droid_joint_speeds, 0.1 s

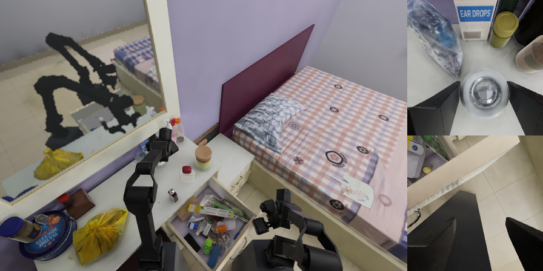R joints -16 74 15 -25 -3 -31, 141 -263 -51, 10 2 -100, 25 -97 1, 56. L joints -3 112 78 -32 -22 -40, 447 272 62, 39 35 -85, 66 -75 -1, 48. Camera -97 46 885, 64 -1 -77, -2 -100 0

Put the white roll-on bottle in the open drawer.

[0.00, 0.00, 0.00, 0.00, 0.00, 0.00, 0.35, 0.00, 0.00, 0.01, -0.01, 0.01, 0.06, 0.52]
